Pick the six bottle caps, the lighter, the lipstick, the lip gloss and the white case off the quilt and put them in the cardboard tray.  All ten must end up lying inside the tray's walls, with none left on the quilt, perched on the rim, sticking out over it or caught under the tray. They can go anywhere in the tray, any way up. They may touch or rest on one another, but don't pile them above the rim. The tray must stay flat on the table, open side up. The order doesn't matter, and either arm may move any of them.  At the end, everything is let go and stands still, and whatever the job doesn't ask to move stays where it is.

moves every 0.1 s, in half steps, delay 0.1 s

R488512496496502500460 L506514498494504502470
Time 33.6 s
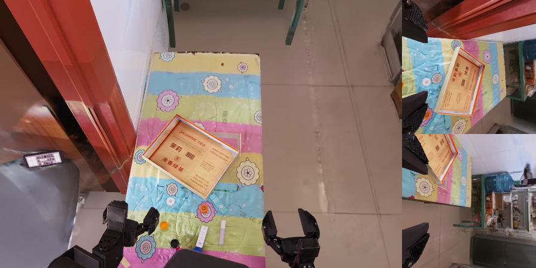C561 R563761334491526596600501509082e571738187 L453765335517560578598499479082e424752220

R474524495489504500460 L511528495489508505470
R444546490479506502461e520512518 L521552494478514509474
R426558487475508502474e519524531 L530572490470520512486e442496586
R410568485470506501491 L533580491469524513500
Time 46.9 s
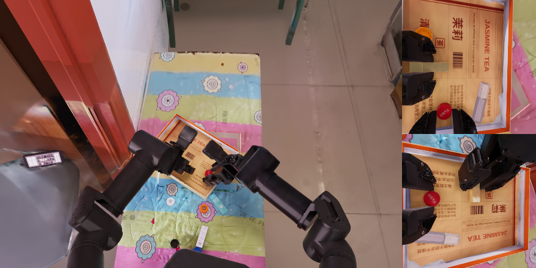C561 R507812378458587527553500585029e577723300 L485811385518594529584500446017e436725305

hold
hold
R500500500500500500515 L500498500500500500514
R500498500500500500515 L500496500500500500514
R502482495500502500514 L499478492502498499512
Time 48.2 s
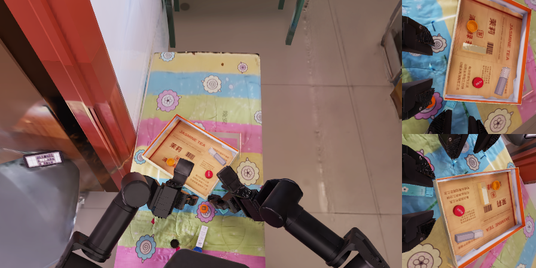C561 R514803358460579545573498568043e599733279 L485800355516590540591503459043e424746279

R505526464502508504500e506526452 L554516368504486494500e495536387
R502512488 L559522381504488494500e504526399
R500504494 L557524390505492496500
L544522422503494497500
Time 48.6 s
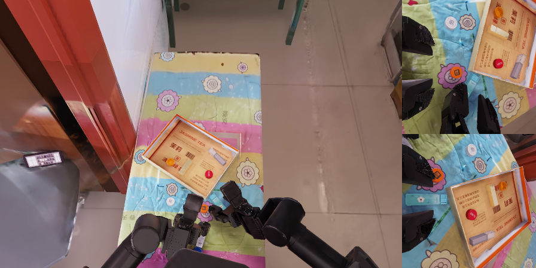C561 R515807350460577550578500562043e602739268 L496803328514587547595501470043e425755255

L529522449
L511512480
L505502491
hold
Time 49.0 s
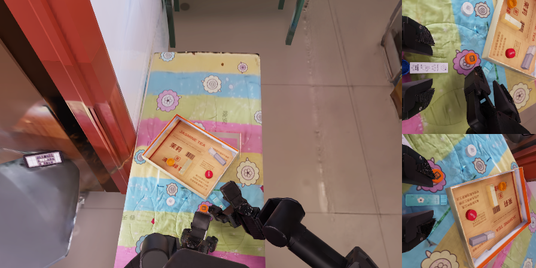C561 R515807350460577550578500562043e602739268 L501806320514587548596500471043e426756247

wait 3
R501514502 L500514500
R501530502 L502530499
R500538496 L498538496
R497534493 L498532496
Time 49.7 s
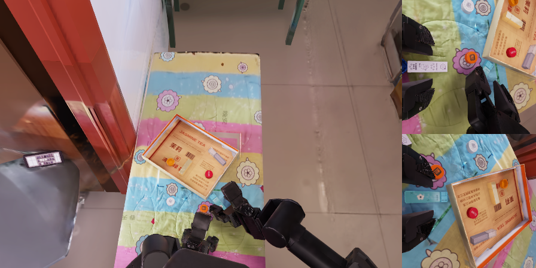C561 R516810351461577551579499562043e601739268 L502809320515586548596499472043e426756246

R496520495499498503486 L497522499498502501486
R496514495499498503486 L497514499500502500486
R499508498500500500460 L496506502501500502460
R501506497499500498466 L497504499501500502465
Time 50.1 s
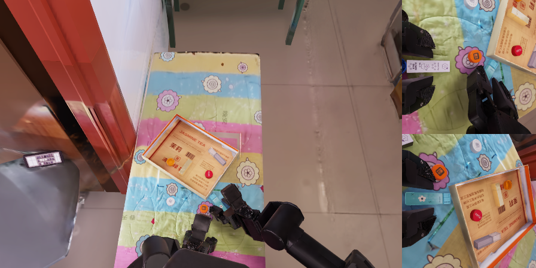C561 R516813350459576551578500562028e601740267 L501813320515586548596499471028e425756246

R500484496497500499477 L498482501500502500477
R502464495498500501479 L497462503500502500479
R505424507503500501479 L480448547500500500479
R506400515502502499479 L469444582500498500479
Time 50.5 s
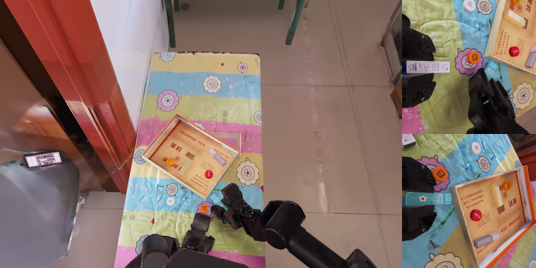C561 R516809349460577549578501562022e601739268 L501809320515587547595500470022e425756248

R486412555503506501490 L449452618
R471440587503510501490 L446466628
R459478605500512500490e414512565 L438476633
R457502617502514499490e402508568 L438478633
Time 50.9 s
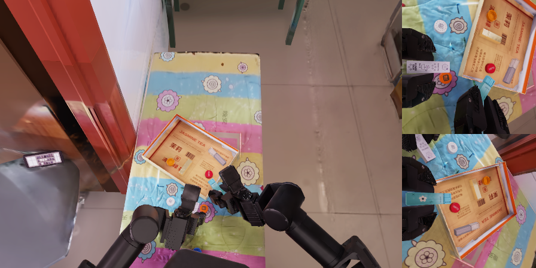C561 R513795361463577552581500558022e596737276 L492801341515587547595499470022e425753263

R452520615498514501490 L439482633
R452530615498514501490 L438482633
R458544603499512498490 L436484634503500501490
R464558588497510499490 L436488634
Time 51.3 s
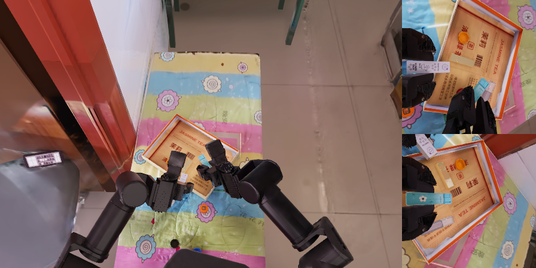C561 R503798385467576556587500550022e576736289 L481799367516587547595498470022e423744280

R482562551497506499490 L434496630
R496558521 L436500630
R502544504 L443520614
R497526499 L450536600
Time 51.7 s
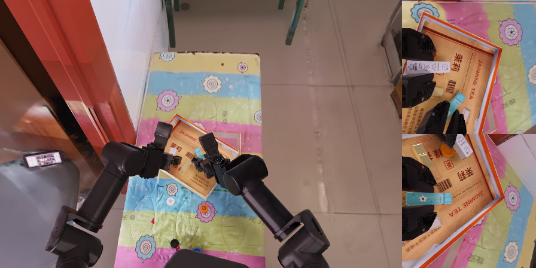C561 R499810394470576557588500547022e564733294 L470799392517586547595498470022e423732296

R496508502 L472552554
R496502500 L484554524
R496498500e506488510 L495542504
R496498500e506486510 L496526500
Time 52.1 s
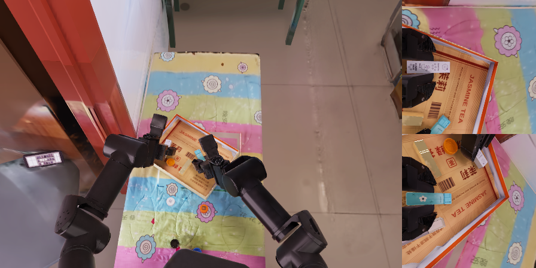C561 R499812394469577557589501546022e563733294 L465809403516586548595499470022e428726302

R503500503 L499508503
hold
R496502495
hold
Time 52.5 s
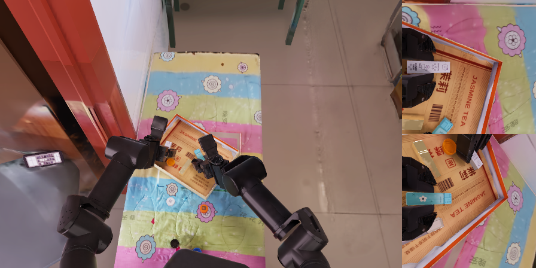C561 R499811395470576557588500547022e564732295 L465811403515587548595499470022e429726303

hold
R502498504
hold
hold
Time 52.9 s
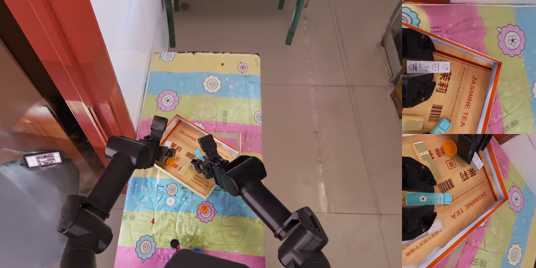C561 R499812394470577557588500547022e564732295 L465811403515587548595500470022e429726303

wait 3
R502498499500502500514 L500498500500500500514
R502498499500502500514 L500498500500500500514
R499482487500500500513 L501482491500502500513
R498468475500500500506 L501468480500502500506
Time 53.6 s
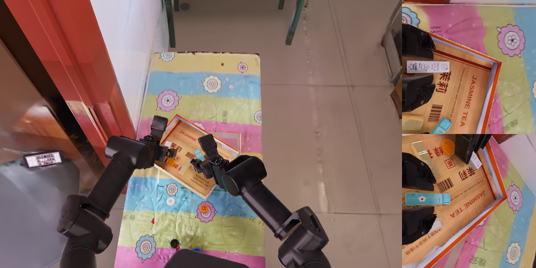C561 R499811394470577557589500546031e565732295 L465810403515587548595500470031e428727302

R494456431500500500521 L506462441500508500519
R492456389500498500519e572538449 L512466402500514500518
R486470365499496503515e569546431 L516482379499518498514
R487478363501498502506 L515494373499518498506
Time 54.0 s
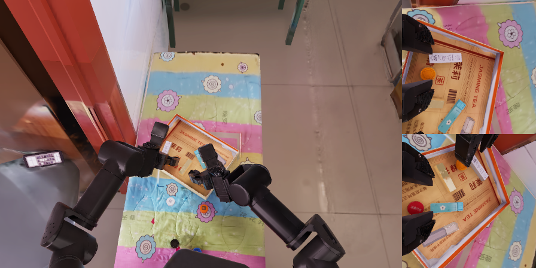C561 R500804378471577557589499545049e575738288 L467803389518586547593501463049e418730294

R488488358 L515504371497518499500
R489494356 L516508370497518499500
R490498357 L513514383498516501500
R490500357 L512520391498514501500e466516432
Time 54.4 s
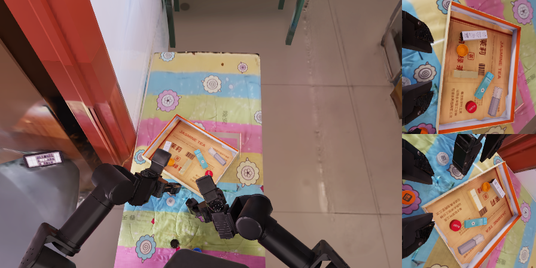C561 R499802351472577557589499545052e585746272 L471802365525586544587500451052e406736280

R489506356 L507522426500508500500e478512451
R490512353e521524397 L501524454500504500500
R492516363e518518400 L497514482
R492518369 L501506491
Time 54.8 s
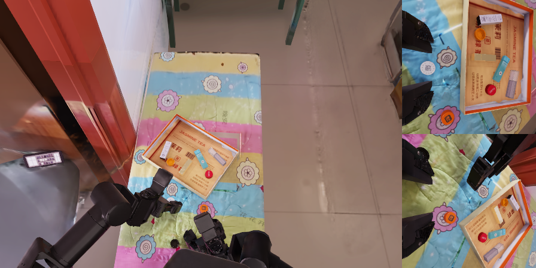C561 R498803327471576558589499546052e589751256 L472806352527586543585500447052e402737271

R496518411
R493518440
R499508477
R497502488
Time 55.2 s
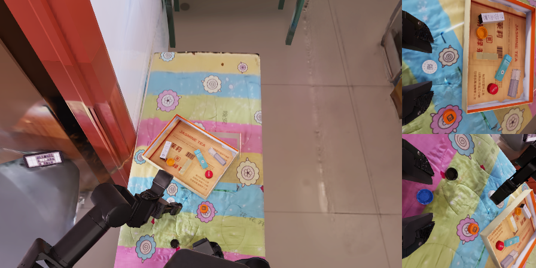C561 R497807308471577557589500546052e592752243 L472807351527586543585500447052e402737271

hold
hold
R500512500 L500516500
R498528501 L498530501
R500536496 L498536496
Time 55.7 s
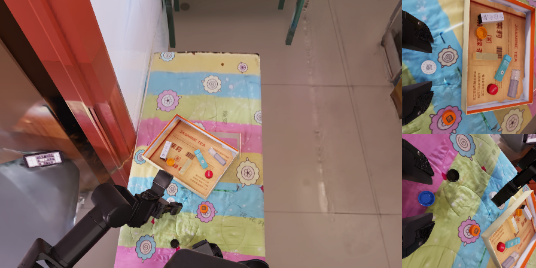C561 R496808308470576557589500546052e592752243 L472808352527586543585500447052e402738270

R500532496 L500532496
R499520498500500500486 L501522497498502501485
R499512498500500500486 L498514496498502501485
R498504496500500500460 L500506500500500500460
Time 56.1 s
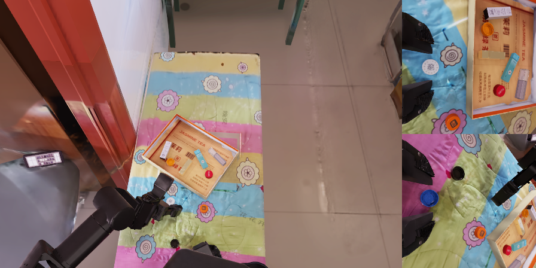C561 R497814307470577557589500546047e592752242 L472813351527587542584500446046e402738270

R499504498500500500460 L498504501500500500460
R499490513500496500466 L499484503500498500467
R498478527498490501470 L500466506500498500471
R499462567502480499470 L512440545503496497471
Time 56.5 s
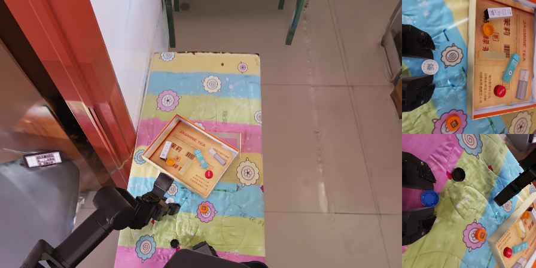C561 R496813308469577555587501548030e593751245 L472812351526587542584500446029e403738271

R499454600504474498470 L517426579507492497471
R502454622504472500490 L522440612511486495490
R502458622504470498490 L526464621510486494490
R505466623503470497490e494460597 L524488624509486494490
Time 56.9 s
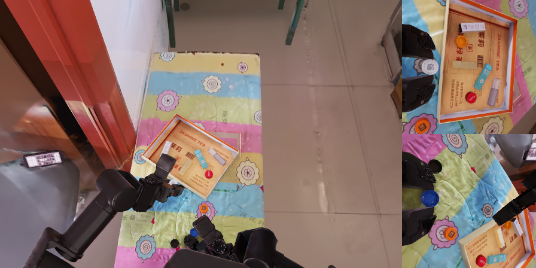C561 R494806325457577547576502566030e594747261 L475801367526584548588500452029e410738280

R500466623504468498490e491454594 L526498623509486496490
R500472621502468499490 L527512621509486496490
R501480620503470497490 L527518621507486497490
R501488618504470498490 L524528611507486497490e590480556
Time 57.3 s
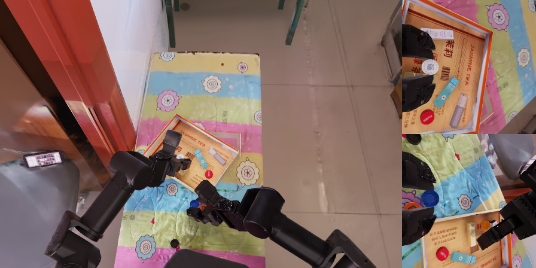C561 R493800348447576536557501582030e592737280 L481802392523580555592500461029e423735292

R500496617502468499490 L523530605507488497490e595472552
R504518611501470497490 L516536571504490498490
R504532604501474497490 L508528551504494500490
R507548571500484496490 L504524526
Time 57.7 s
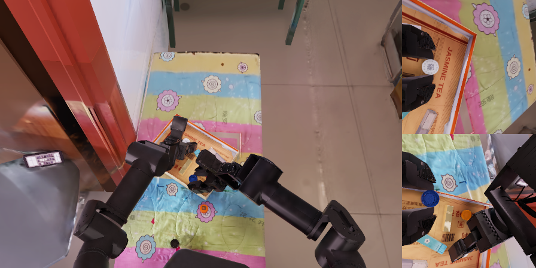C561 R491800370438575523536501593030e584726295 L485808411520577561595500469029e439731301

R511550543500492496490 L499518509
R507540517 L499508503
R506524509
R501510502
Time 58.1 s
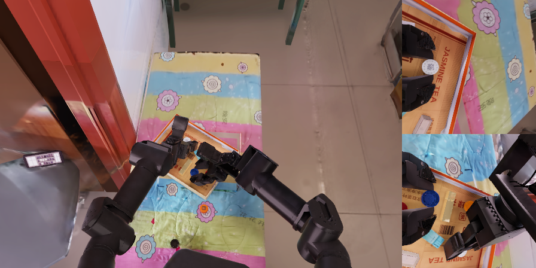C561 R492808378439577519529500596030e574725300 L485811413520577561595500469029e444729303

R497504497
R495502498
R496500500
hold
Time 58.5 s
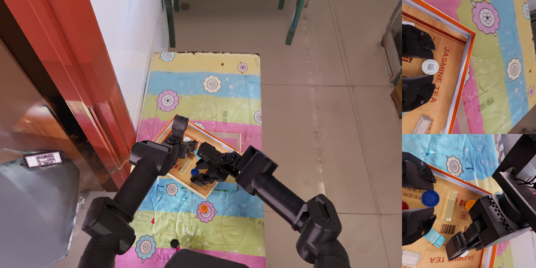C561 R493809378439577519530500595030e573725300 L485811413520576561595500469029e444729303

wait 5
R500500500500500500515 L500498500500498500515
R500498500500500500515 L500498500500498500515
R510486494500504500513 L507486484497502499514
R521474489499508498506 L509476468497504499507
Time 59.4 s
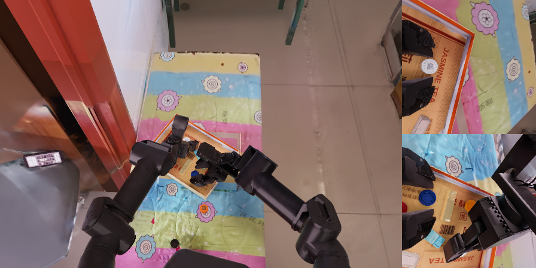C561 R492809378439577519530500595040e575725299 L485810413519577561595500469039e443730302

R554456474498516496540 L513468432496506502500
R573442462498522496539 L522472396493510503500
R587438454498524494531 L533480374490514502509
R581438450498524496514 L530484373493514503509
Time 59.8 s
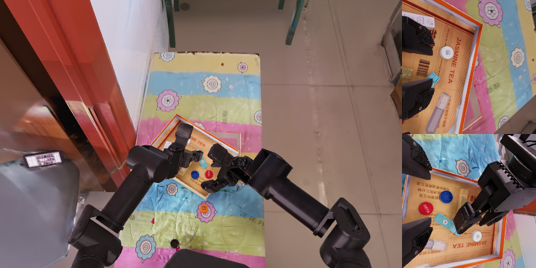C561 R506801372445579526544500590073e590723294 L490804397522579557593501464044e434736295

R578446453498524496500 L530490373493514503507e464534448
R575454456498522494500 L532494371491514504500e473532449
R553466470498516496500 L530500371491514504500
R533478485499510498500e520508475 L532502371493514503500
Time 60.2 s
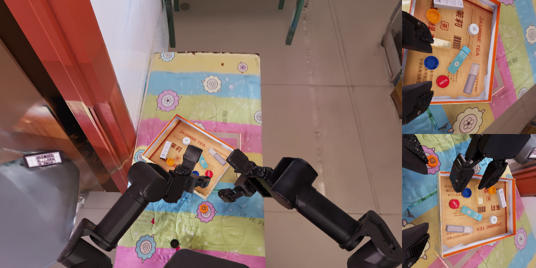C561 R522791364453582533558500581083e604722286 L497802371525583550589501454052e428743285

R513490490e507510484 L526512379493512503500
R505496496 L526520388493510503500
L516524427494506502500
L512526456496504500500e484498492
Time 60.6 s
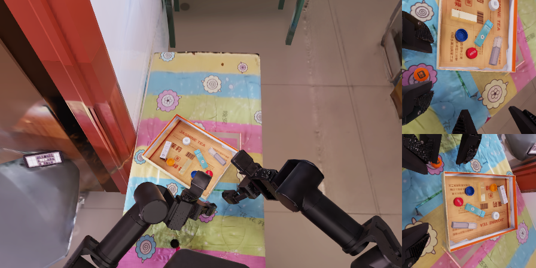C561 R524789362454582534561500579083e606723283 L502804349527586544585500447052e426749275

L502514484e482492503
L494506496
L496500502
hold
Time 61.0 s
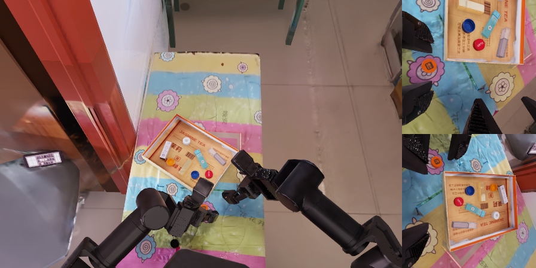C561 R524789362455582535561500579083e606723283 L503807345528586542584499446052e425749274

hold
L496500500
hold
hold
hold
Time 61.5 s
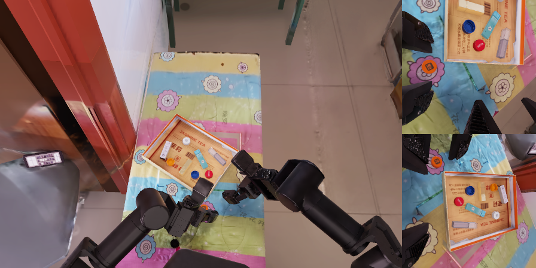C561 R524789362455582535561500579083e606723282 L503807345527586542584500446052e424749274

R513500484 L498516501
R526500468 L497530499
R544500443 L495536498
R552498425 L497532497
R542500440 L497520499501500502486
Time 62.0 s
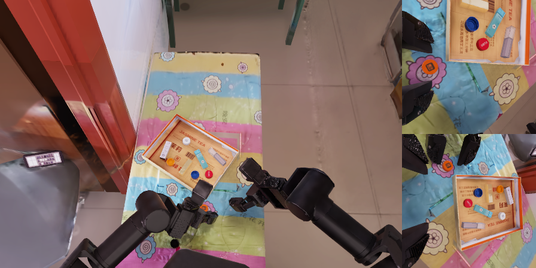C561 R532789353455582535561500579083e613721276 L503811345527586542584499446052e424749273

R523498461 L499512498501502502486
R506496483 L500506500500500500460
R502500495 L499504503500500500460
L498482501500500500467
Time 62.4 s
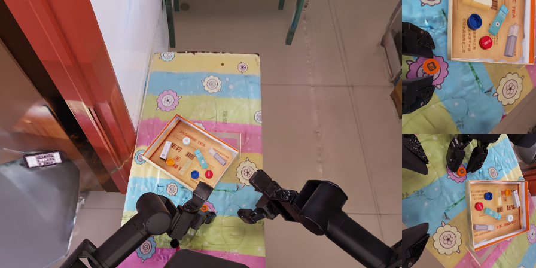C561 R537789346455582534561500579083e619718269 L503814344527586542584500446031e423749273

L497464497500500500471
L493436509502496499471
L489422520500492500471
L481436560501484497490
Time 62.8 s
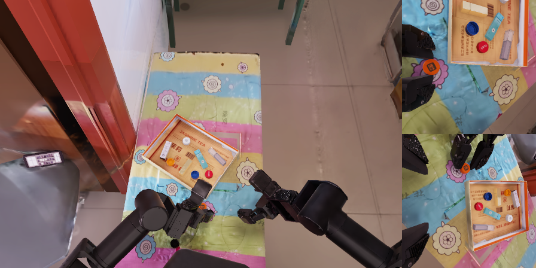C561 R537789346455582535561500579083e619719269 L501806344525587542585501447029e424748274

L471458594501476497490e511478547
L460484609502472499490e508472553
L462494613502472499490
L462506613500472500490
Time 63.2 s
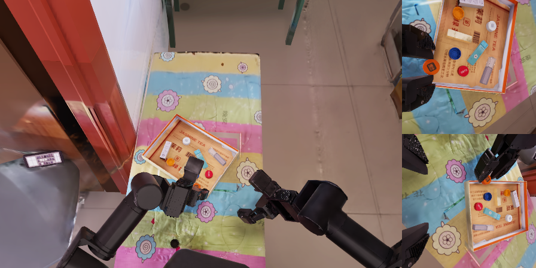C561 R536789346455582535561500579083e619719269 L495799362519587546592500462029e427745282

L464506614500472500490
L463510612503472501490
L465514611502472499490
L468522602500476500490
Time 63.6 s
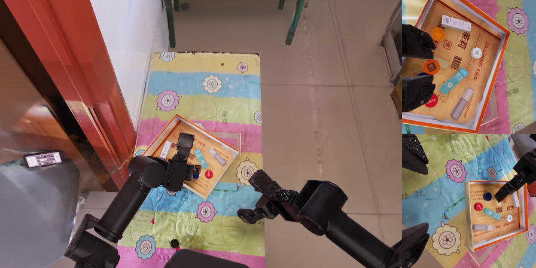C561 R536789346455582535561500579083e619719269 L487802384510587549598500481029e433739292

L469526595501478502490
L481530564501486502490
L490534534500492500490
L497528514
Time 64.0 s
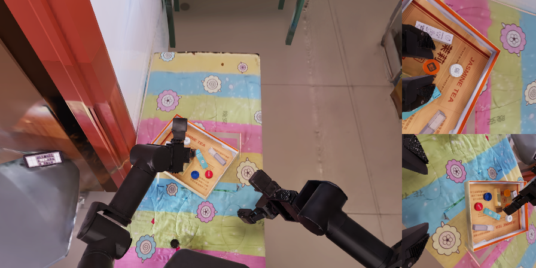C561 R536789346455582535561500579083e619719269 L482808400503587550600499495029e441732301

L500518504
L503504503
Le493492505
Le493492505
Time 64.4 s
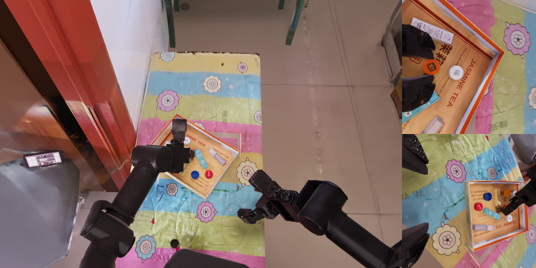C561 R536789346455582535561500579083e619719269 L481812401503587550600499496029e443731302

L494500502
hold
hold
hold
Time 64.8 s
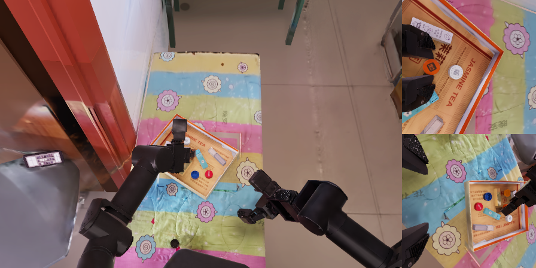C561 R536789346455582535561500579083e619719269 L481812401503587550600500495029e442730302

hold
L501498502500500500515
L501496502500500500515
L501482491500502500513
L501468482502504499506
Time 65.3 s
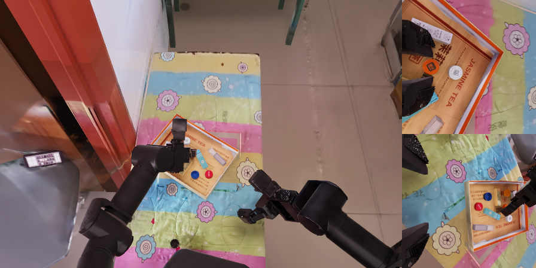C561 R536789346455582535561500579083e619719269 L481811401503587550600500495039e441731301

L497462445504510498511
L495462407506514498510
L493478382506518498508
L494488375506520498500e411538413
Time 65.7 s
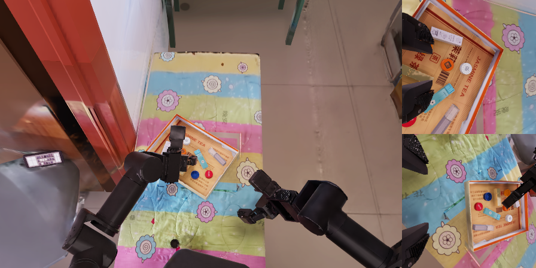C561 R536789346455582535561500579083e619719269 L481803388507585553599499487050e429737292

L494496373506522498500e414526412
L493500376506522500500
L494504373504520498500
L494504375504520498500
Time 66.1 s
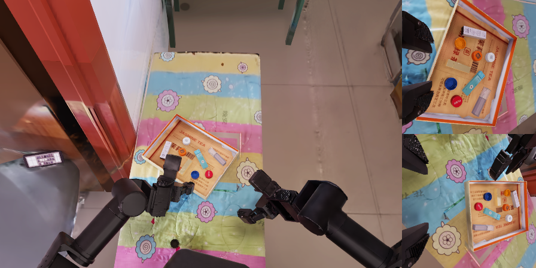C561 R536789346455582535561500579083e619719269 L480801363516582555596499473052e412742274

L493508376506520498500
L492510374506520500500
L490514370504520500500e438472406
L495518370504522498500e442462411
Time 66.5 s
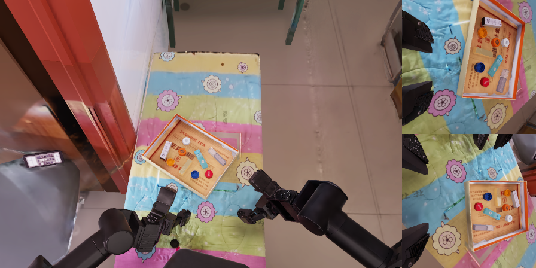C561 R536789346455582535561500579083e619719269 L479801339526579556591499459052e398739258

L493520382504518498500
L493522393504516500500
L496522422502512499500
L497522450500508500500
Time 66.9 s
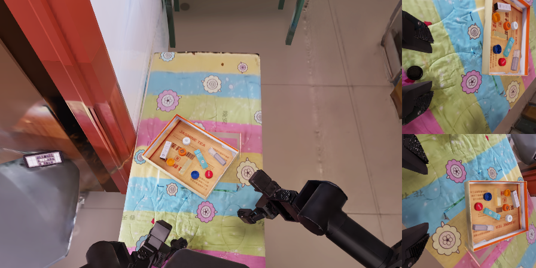C561 R536789346455582535561500579083e619719269 L478805318534576555585500448052e388731244

L498512479
L500506489
hold
hold
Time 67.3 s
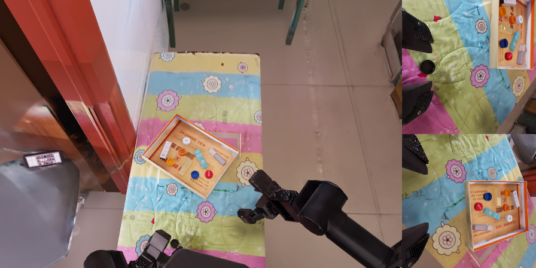C561 R536789346455582535561500579083e619719269 L478807314535576554584500446052e386729242

hold
L500514500
L500530500
L501536497
L501530497
L502518499497500499485
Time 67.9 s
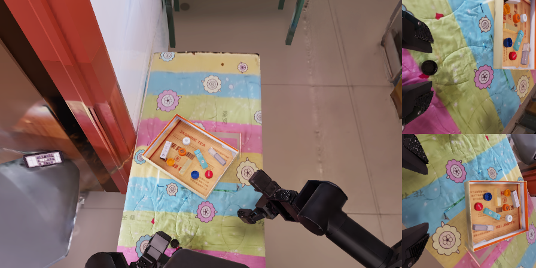C561 R536789346455582535561500579083e619719269 L478812314535576555584500446052e387730241

L502512499498498501485
L501504502500498500460
L502502499500500500460
L498484512500500500468
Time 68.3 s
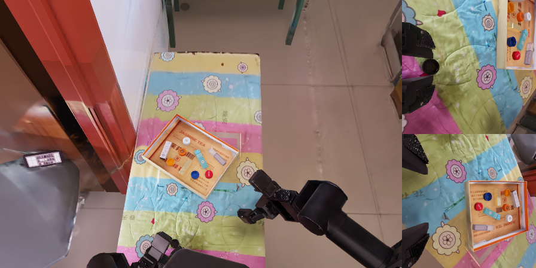C561 R536789346455582535561500579083e619719269 L478814314535577554584500446031e388732241

L498466522500498500471
L496450575502494499471
L495448614502492499471
L492454646504490500490
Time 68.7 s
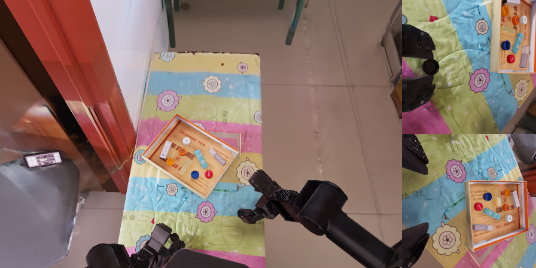C561 R536789346455582535561500579083e619719269 L477808321534578553585499448029e390733245

L495462647504490500490e553542567
L495472647504490498490e559540571
L497476646504488498490
L492482646502488499490
